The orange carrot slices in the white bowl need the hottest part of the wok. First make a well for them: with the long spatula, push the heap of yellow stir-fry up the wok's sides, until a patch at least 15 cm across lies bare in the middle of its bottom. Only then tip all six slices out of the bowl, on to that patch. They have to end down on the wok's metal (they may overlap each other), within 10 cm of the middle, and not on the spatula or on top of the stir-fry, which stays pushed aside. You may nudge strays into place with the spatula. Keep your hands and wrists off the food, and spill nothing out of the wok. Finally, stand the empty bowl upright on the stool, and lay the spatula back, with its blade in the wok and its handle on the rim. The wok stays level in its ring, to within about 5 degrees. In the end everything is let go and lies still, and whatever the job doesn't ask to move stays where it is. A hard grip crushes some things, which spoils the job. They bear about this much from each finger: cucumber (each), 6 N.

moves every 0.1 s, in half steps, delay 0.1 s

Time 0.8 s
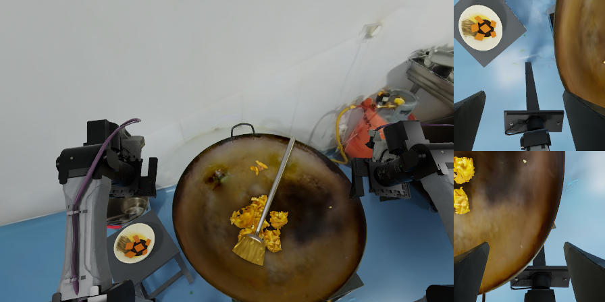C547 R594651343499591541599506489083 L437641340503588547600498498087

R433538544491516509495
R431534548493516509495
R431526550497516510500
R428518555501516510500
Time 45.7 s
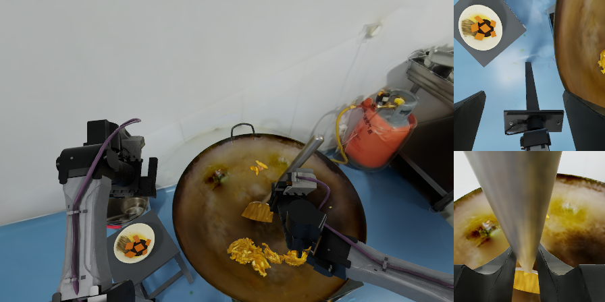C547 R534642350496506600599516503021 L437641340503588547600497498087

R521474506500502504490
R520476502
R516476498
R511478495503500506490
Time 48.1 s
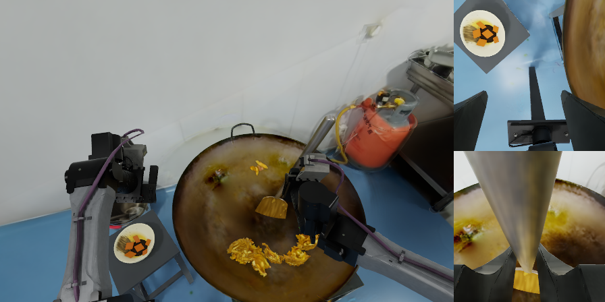C547 R546638357503511599599514496021 L434653341503587549600500494083

R525472537494494501490 L489560493512518503495
R534472548492496499490 L489576489511520505500
R521474540494496501490 L493558489506518503500
R515482543494494501490 L493558491506518503494
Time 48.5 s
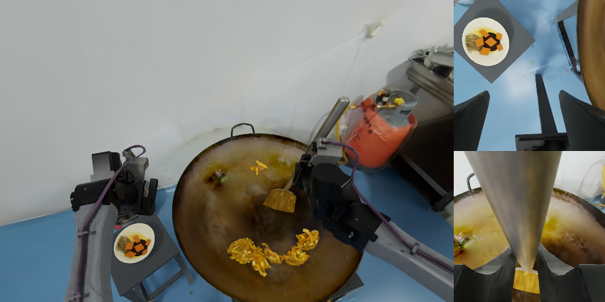C547 R554632362505514599599513493021 L432664340504585553599502488078

R518494548490494497490 L490562497512518503494
R527496557487494495490 L489578493510520503500
R516496547492494497490 L495560491506518501500
R515490545494494497490 L497560492508520503495
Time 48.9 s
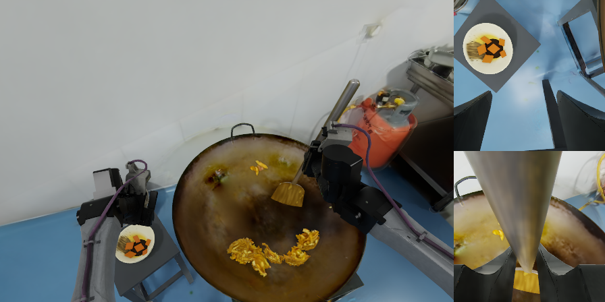C547 R560630369507519598599512491021 L429676339506582556598505482073

R520490548491494495490 L494562497513520505495
R531490557489494493490 L491576493513522505500
R522494548491494493490 L495558493508518501500
R520496548491494493490 L497560492508518501494
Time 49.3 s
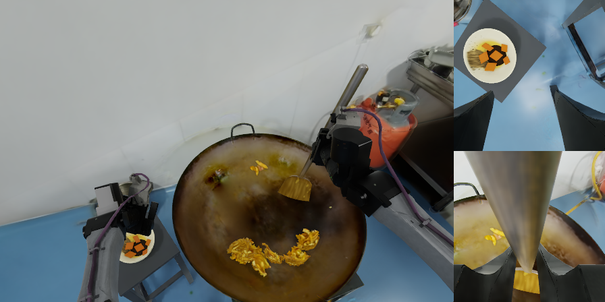C547 R567627376509524597599511488021 L427687339508579560597508475068

R524494552489494493490 L494564499512520503494
R533492561489494493490 L493580493510522503500
R524496550491494493490 L499562490506518501500
R522496548493494493490 L499566492506520501495
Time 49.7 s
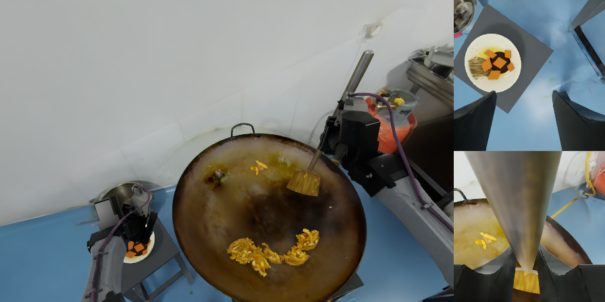C547 R575625382511529595599509486021 L424697339510576565594513470063

R526496551491494493490 L496574496510522503495
R533494561489494491490 L493590493508522501500
R528500549491494493490 L503572488502520500500
R508506533495492495490 L503568490504522500495
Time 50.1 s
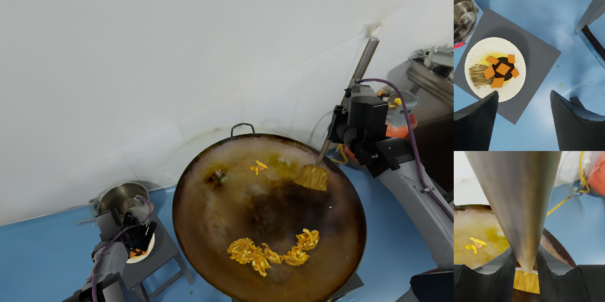C547 R582622389513533593599506484021 L422709338513573567592517464058

R490510517498490496490 L498570496512522503495
R487510514498492496490 L495586491510524501500
R487512514498492496490 L506570483504520498500
R491510511498494496490 L507566489508522499500
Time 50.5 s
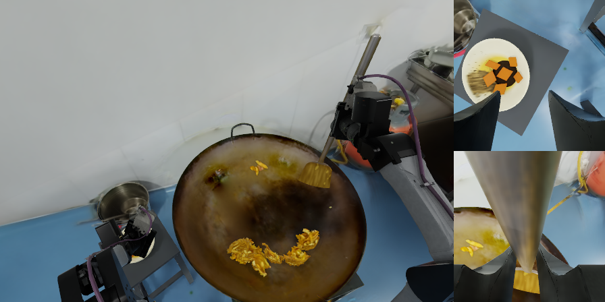C547 R582623390511534594599505486021 L419721338516570569588521458053

R495508509 L500568496514524502500
R498502504 L501586488510524501500
L510566485506522497500
R500496500 L509562491508520497492
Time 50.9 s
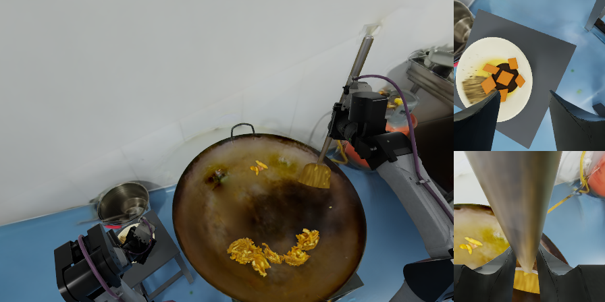C547 R581624391510535593599504488021 L416733338520567572584525452053

R500496500 L500560500512520501492
L500570498508518499495
L498550504508516499500
L491534513510512501500
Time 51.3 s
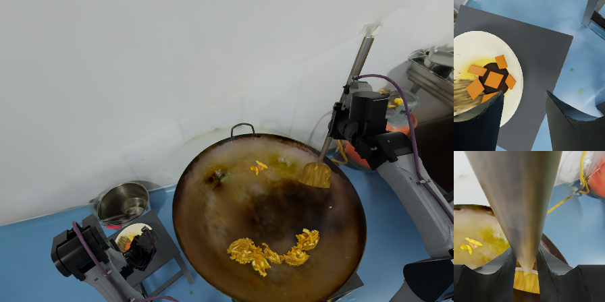C547 R581624391510534593599504488021 L416744337525565571581526448046

L492528515510508501500
L493528513508506499500
L497524508506506497500
L497520508506504497500
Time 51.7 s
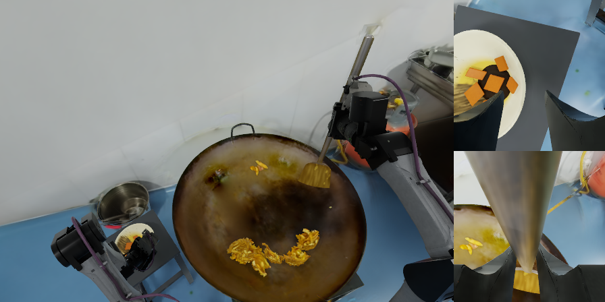C547 R581624391510534593599504488021 L414749338526564572580528447046

L497516508506504497500
L499516506504504498500
L499514506504504498500
L499514506506504497500
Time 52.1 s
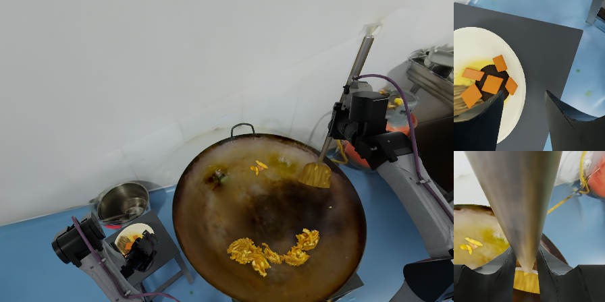C547 R581624391510534593599504488021 L413752339526564572579529446046

L499510506506502497500
L500506504506502497500
L502502502
L504500502
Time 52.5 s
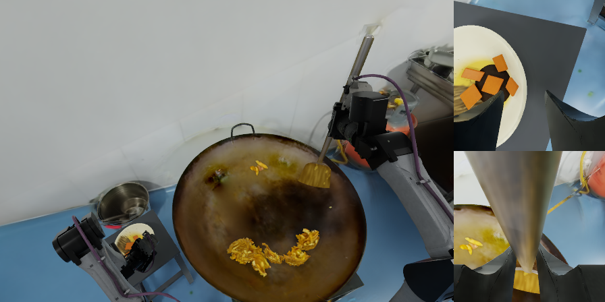C547 R581624391510534593599504488021 L412753339525564573579529447046

L504500502504504496500
L504500502
L504500502
L506502499
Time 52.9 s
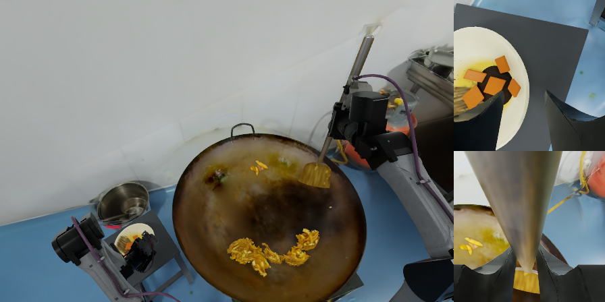C547 R581624391510534593599504488021 L412753340526562574579530446046

L506502497
hold
hold
hold
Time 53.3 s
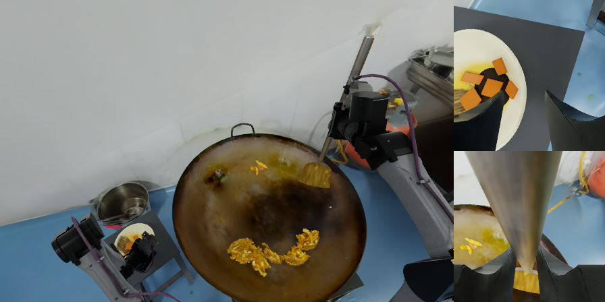C547 R581624391510534593599504488021 L413753340528562573579529446046

hold
L494516503
L491530505
L488536503
L491522505
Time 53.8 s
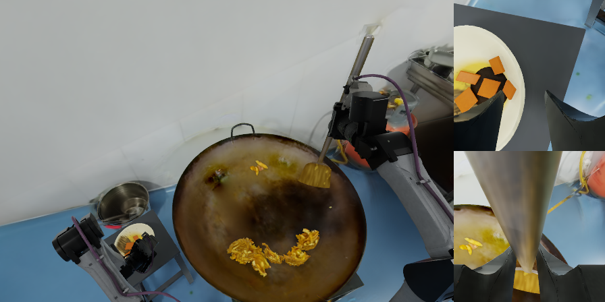C547 R581624391510534593599504488021 L412758339529563573579527445046

L491514507
L491512507
L493516507
L493516505
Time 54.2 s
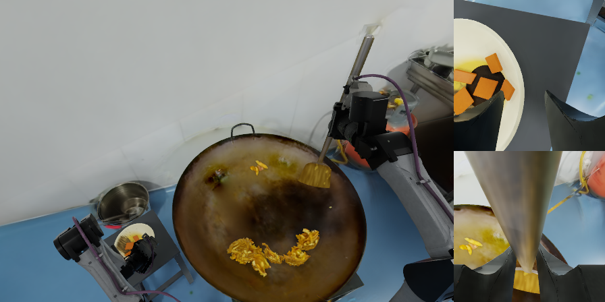C547 R581624391510534593599504488021 L411761340528563573579527445046

L493514507
L493514505
L493510505
L495506505
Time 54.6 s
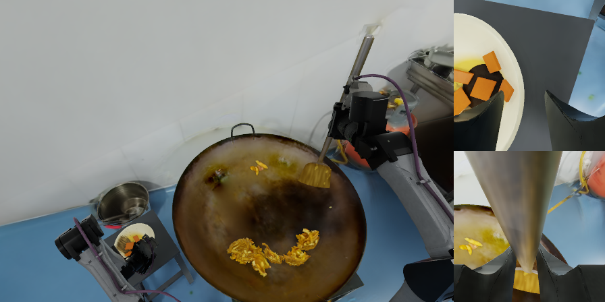C547 R581624391510534593599504488021 L410763340528563573579527445046

L496500504
L496498504
hold
hold
hold
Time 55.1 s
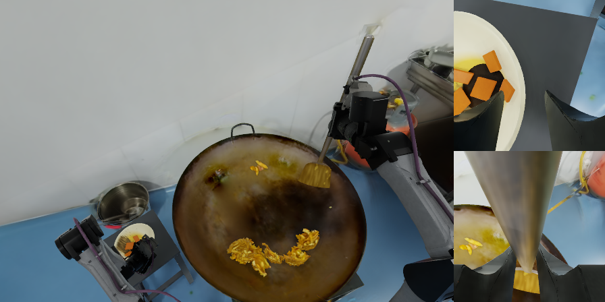C547 R581624391510534593599504488021 L410764341528562573579528446046

hold
hold
hold
L502500500500500500460
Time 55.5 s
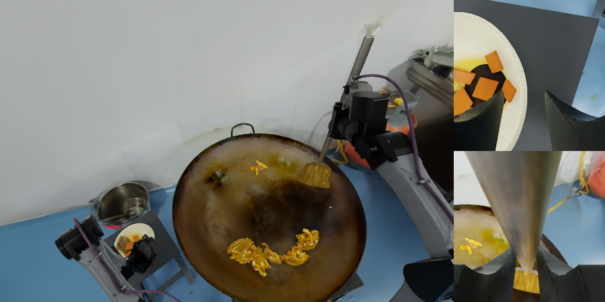C547 R581624391510534593599504488021 L410763341528562573579529446046

L502500500500500500460
L502500498500500500475
L503504494496498498493
L503504494496498498494
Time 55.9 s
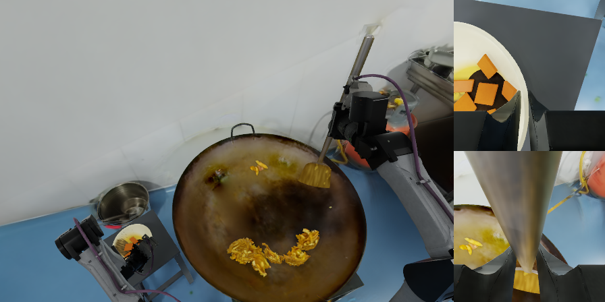C547 R581624391510534593599504488021 L409763342528561574578530446007

L503504494496498498494
L507480493
L509454491
L513416490
L516384496504498504494
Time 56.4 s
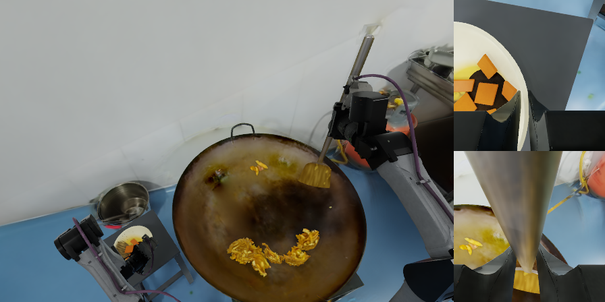C547 R581624391510534593599504488021 L413761336530565570581521446007

L512354513516502512494
L506334532524506519494
L512330531524508519494
L523334522522508516494
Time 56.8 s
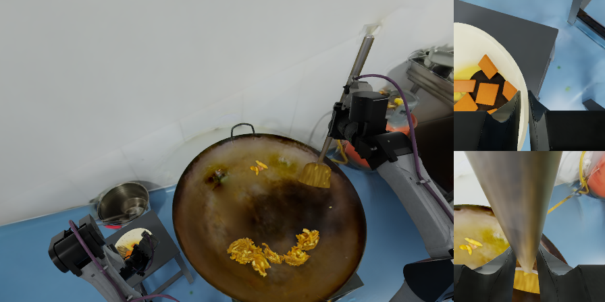C547 R581624391510534593599504488021 L420741332529567569582519447007

L528340513520506514494
L526340513522506516494
L524338515522506518494
L524338517524506517494
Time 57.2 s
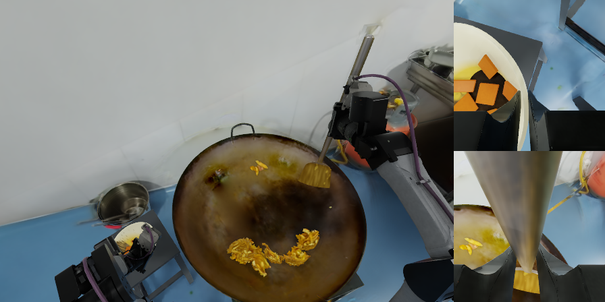C547 R581624391510534593599504488021 L428720327530567567582517446007

L522332520524504517494
L498364536526504519494
L495352541531502523494
L507342529524504519494
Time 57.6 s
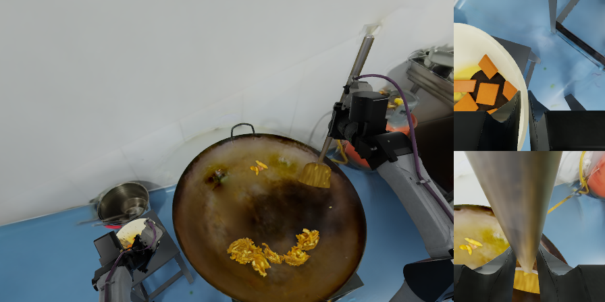C547 R581624391510534593599504488021 L434705325530568567582517445007

L524322517524504517494
L505350530530504519494
L507348527530502519494
L522344514524502517494
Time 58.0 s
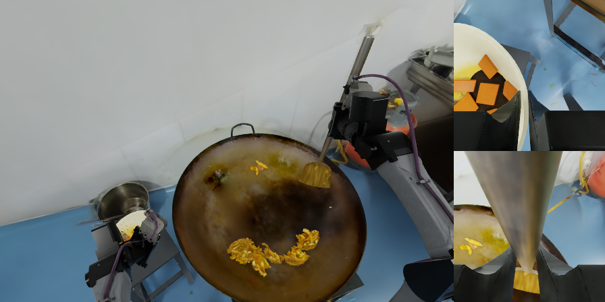C547 R581624391510534593599504488021 L439689324530568567581519444007

L541326507524502515494
L522352520530500517494
L524352515530496515494
L532354502521494512494
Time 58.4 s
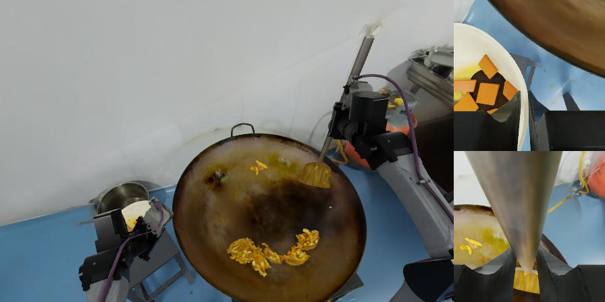C547 R581624391510534593599504488021 L446673323531568566579521442007

L548334498521494510494
L525360511527492511494
L498402514527486509494
L479442511521484510494
